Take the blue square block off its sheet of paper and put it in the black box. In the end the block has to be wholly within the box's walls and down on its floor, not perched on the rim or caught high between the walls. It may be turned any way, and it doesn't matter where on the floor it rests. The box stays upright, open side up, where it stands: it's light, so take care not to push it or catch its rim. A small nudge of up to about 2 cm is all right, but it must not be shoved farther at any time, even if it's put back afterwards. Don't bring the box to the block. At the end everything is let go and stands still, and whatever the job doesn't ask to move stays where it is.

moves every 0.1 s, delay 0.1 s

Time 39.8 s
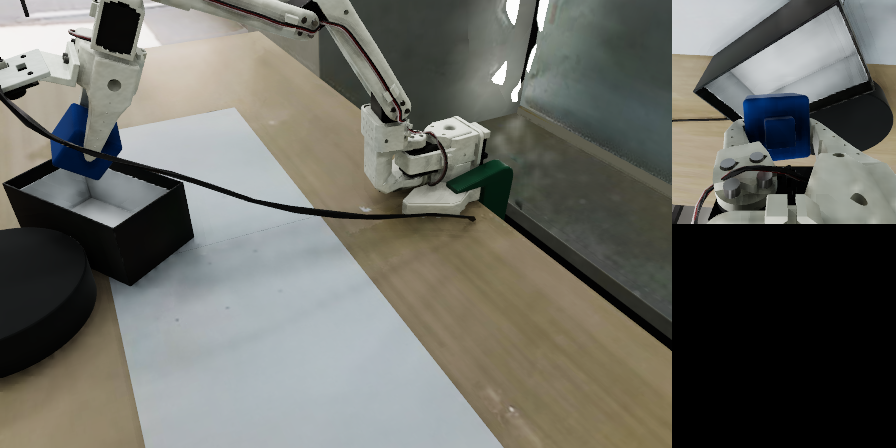C535 R445554362460591489543508410042

R502494496499498503490
R503494496499498503490
R503497494500497502490
R503500492500496501490
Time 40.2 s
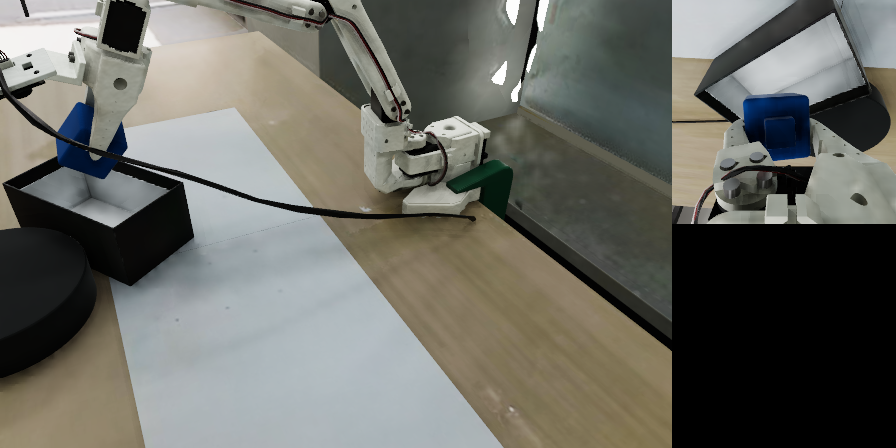C535 R447554362461591489544508410042

R501509495501497499490
R499517500502499496490
R499525500503499493490
R498528499503499492490
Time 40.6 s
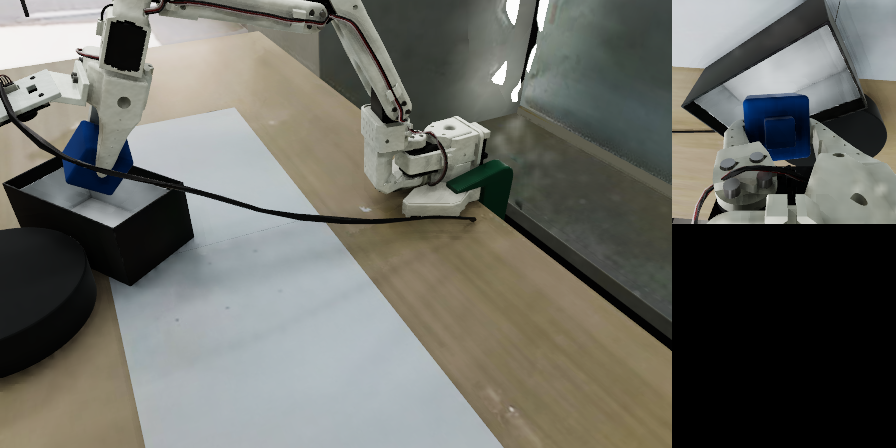C535 R447561361467594490545507411042

R499527498503499492490
R499522498502499493490
R498510498501499498490
R498504498500498500490
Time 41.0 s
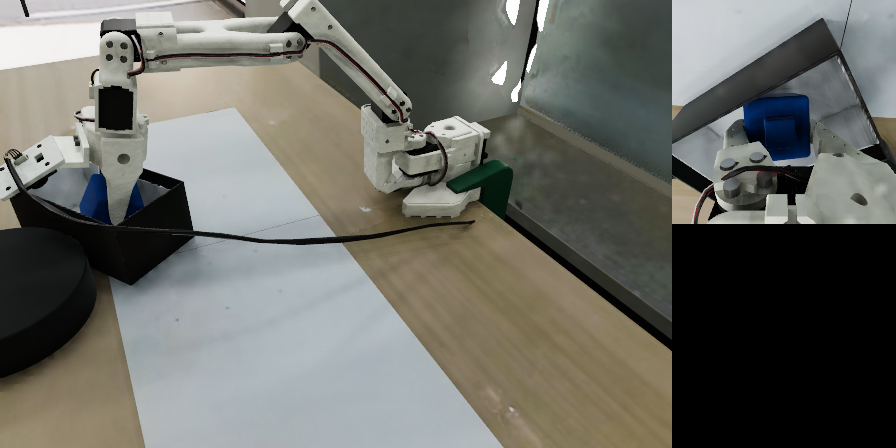C535 R447571361478597494546505411042

R499501499500498500514
R499500498500498501513
R500500498500499501512
R499497498
